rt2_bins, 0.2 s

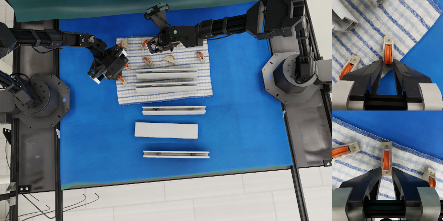R 195 -5 20, 36 12 -92, 36 -93 2, 13. L 74 185 23, -30 -28 -91, -68 74 0, 13. Camera -284 25 959, 21 -1 -98, -10 -100 -1

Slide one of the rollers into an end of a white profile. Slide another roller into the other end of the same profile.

0 121 122 138 125 130 134 255 119 128 136 131 128 138 255
